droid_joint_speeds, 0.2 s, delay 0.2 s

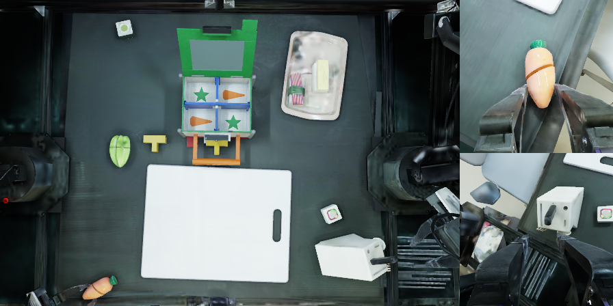R joints 97 -71 54 -32 73 78, -147 -381 227, -57 43 -70, 81 44 -39, 32. L joints -85 20 28 43 70 -139, -286 310 25, 33 -63 -71, -89 -46 -1, 28. Camera -4 -6 856, 7 -2 -100, 0 -100 2

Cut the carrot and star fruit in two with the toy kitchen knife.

[-0.06, 0.14, -0.04, 0.03, -0.01, -0.03, 0.48, 0.00, 0.00, 0.00, 0.00, 0.00, 0.00, 0.74]
